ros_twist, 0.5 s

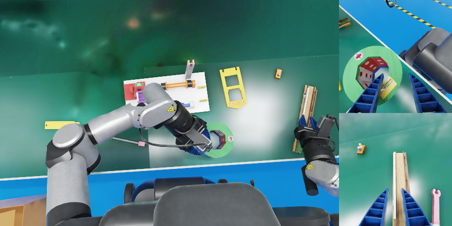R 281 -523 62, 73 -25 -63, -32 -95 0, 26. L 198 -99 135, -50 -51 -70, -71 70 0, 50. Camera 184 21 1071, 15 -1 -99, -6 -100 0

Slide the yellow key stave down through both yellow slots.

right_twist: {linear: {x: 0.000, y: 0.000, z: 0.000}, angular: {x: 0.00, y: 0.00, z: 0.00}}
right_gripper: {position: 0.026}
left_twist: {linear: {x: 0.016, y: 0.016, z: 0.023}, angular: {x: 0.00, y: 0.00, z: 0.00}}
left_gripper: {position: 0.050}
